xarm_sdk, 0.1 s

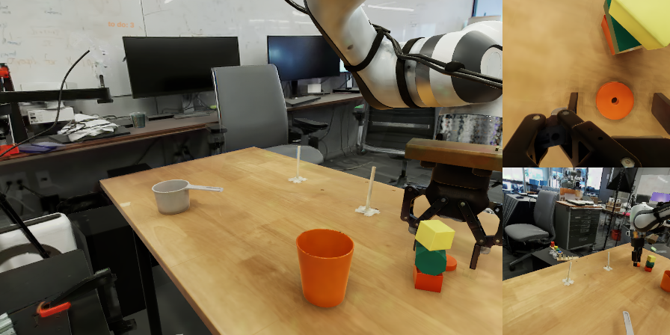R 671 -142 14, -27 -7 -96, -27 96 0, 75. Camera 194 -352 313, 50 81 -30, 84 -54 -5
arm.set_servo_cartesian([671.3, -141.5, 14.2, 179.8, -16.2, -164.5])
arm.set_gripper_position(719)

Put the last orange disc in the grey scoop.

arm.set_servo_cartesian([668.5, -142.2, 15.2, 179.8, -16.5, -164.6])
arm.set_gripper_position(714)
